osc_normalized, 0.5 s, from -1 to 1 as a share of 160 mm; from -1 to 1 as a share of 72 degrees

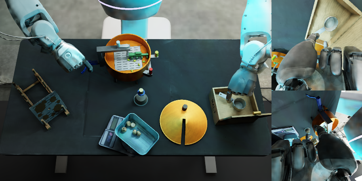R 393 -189 206, -12 22 -97, -86 -50 0, 35, tips -49 -75 199, -46 -121 201, -24 -78 97, -3 -79 92, 16 -86 82. L 502 425 126, 4 17 -99, 95 -32 -2, 31, tips -46 78 195, -44 118 195, -24 80 99, -4 81 93, 15 86 83. Camera 988 7 1223, -43 1 -91, 2 100 0

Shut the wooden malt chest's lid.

[0.000, 0.000, 0.000, 0.000, 0.000, 0.000, 0.23, 0.000, 0.000, 0.000, 0.000, 0.000, 0.000, 0.000, 0.000, 0.000, 0.000, 0.000, 0.000, 0.000, 0.000, 0.000, 0.522, -0.022, 0.693, 0.015, -0.041, 0.240, -0.03, -0.022, -0.045, 0.010, -0.021, 0.060, 0.013, 0.000, 0.000, 0.000, 0.000, 0.000, 0.000, 0.000, 0.000, 0.000]
